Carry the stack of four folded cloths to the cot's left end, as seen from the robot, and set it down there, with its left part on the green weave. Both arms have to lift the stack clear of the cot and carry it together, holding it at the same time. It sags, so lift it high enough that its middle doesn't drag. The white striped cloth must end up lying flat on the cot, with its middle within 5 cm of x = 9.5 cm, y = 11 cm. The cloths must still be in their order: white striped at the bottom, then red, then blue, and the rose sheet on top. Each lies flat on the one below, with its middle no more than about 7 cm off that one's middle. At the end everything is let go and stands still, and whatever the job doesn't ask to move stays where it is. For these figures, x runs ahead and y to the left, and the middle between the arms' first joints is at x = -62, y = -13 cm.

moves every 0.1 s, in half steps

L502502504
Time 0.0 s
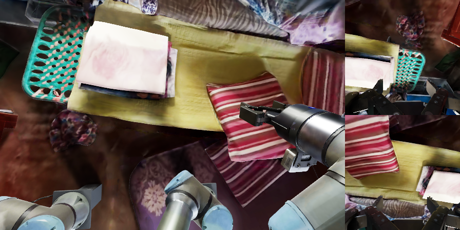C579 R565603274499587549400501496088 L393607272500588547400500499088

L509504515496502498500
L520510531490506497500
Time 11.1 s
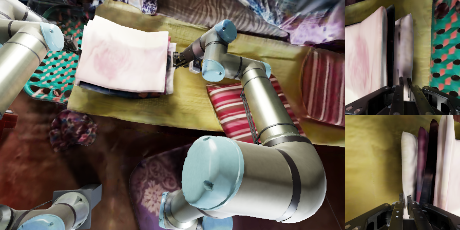C579 R521688342455589504411455508009 L414682352546589496411546508010

R474426507 L472430507
R468440508 L464444508
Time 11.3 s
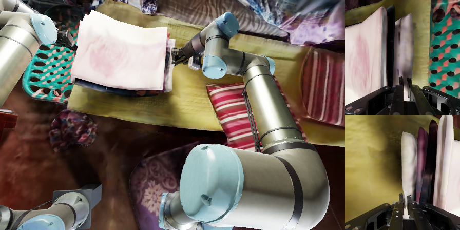C579 R518682343455589504411454508009 L411676352546589496411546508010

R461456510 L455460510
R461462510 L457464510
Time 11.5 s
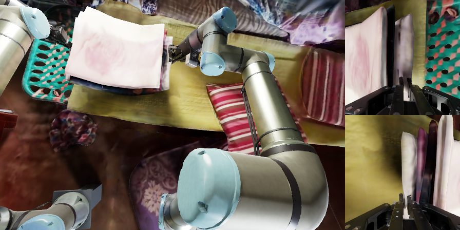C579 R515678344455589504411454508009 L408672353546589496411546508010

R476476509 L470478506
R492488504 L486494503
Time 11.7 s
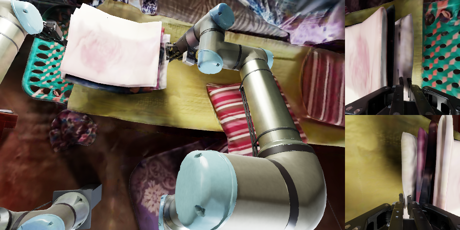C579 R512676344455589504411454508009 L405670353546589496411546508010

R502496502 L496502500
R502496500 L496502500
R502496500 L496502500
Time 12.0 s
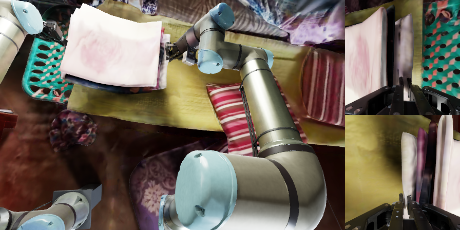C579 R512676344455589504411454508009 L405670353546589496411546508010

R502496500 L496502500
R502500500
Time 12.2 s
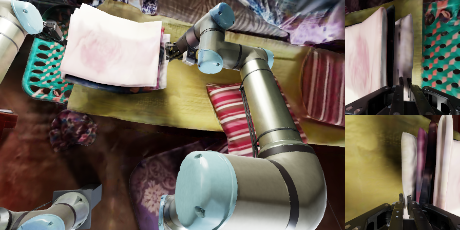C579 R512676344455589504411454508009 L405670353545589496411546508010

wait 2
R492498504 L486502503
R480498505 L474500505
R470498508 L464500508
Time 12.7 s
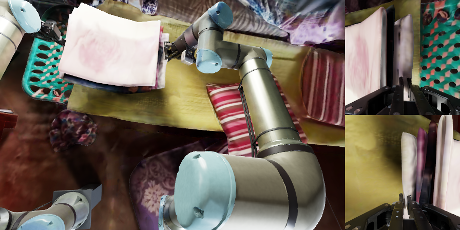C579 R510675345455589504411455508009 L403670354546589496411546508010

R470500508 L464500508
R472498509 L464500508
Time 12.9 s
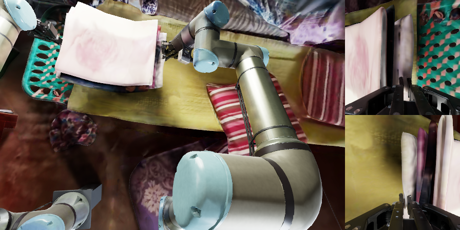C579 R507675345455589504411455508009 L400670355546589496411546508010

R472498509 L466500506
R474500507 L470500506498500502491
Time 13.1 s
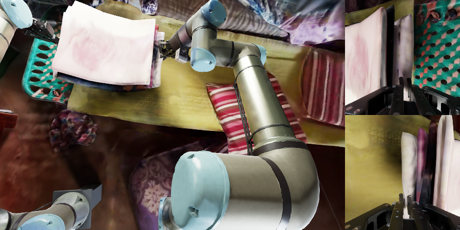C579 R505675346455589504411455508009 L397670355545589496411546508010

R474500509 L470502506
R472500509 L468502508
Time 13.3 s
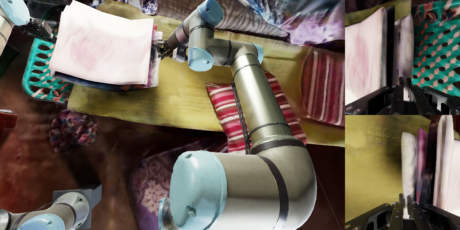C579 R502675346455589504411455508009 L395670356545589495411545507010

R468500508 L464504508
R468502508 L464502508
